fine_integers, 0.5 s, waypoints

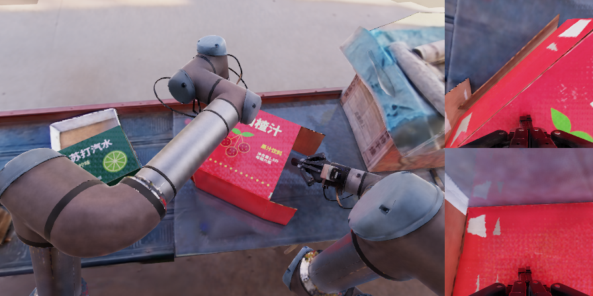R 468 -258 118, 57 75 -33, -80 60 0, 2. L 564 -20 185, -26 -8 -96, 27 -96 0, 1. Camera 60 25 995, 48 -4 -87, -8 -100 0
46817,-25753,11784,-8758,17536,6217,163,56422,-1960,18542,30423,4211,-4253,60

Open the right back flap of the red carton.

48883,-22717,10524,-8755,17515,6239,158,56419,-1956,18554,30428,4210,-4252,0
